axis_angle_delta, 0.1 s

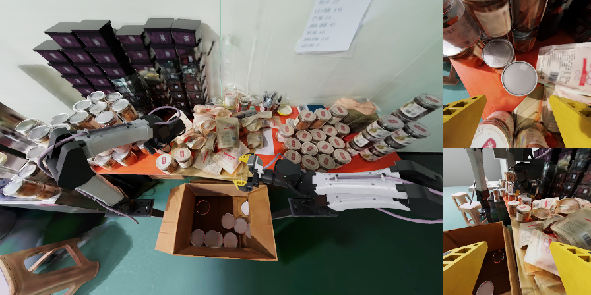R 122 -73 440, 30 93 -23, 95 -31 1, 94. L 303 322 387, 39 50 -77, 77 -63 -2, 94. Camera -88 0 974, 51 0 -86, 0 -100 0

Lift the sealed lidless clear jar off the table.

right position: 0.0 0.5 1.2; rotation: 1.00 -0.05 0.01 1.4
left position: 0.2 0.2 -0.4; rotation: 0.74 0.63 -0.24 0.1
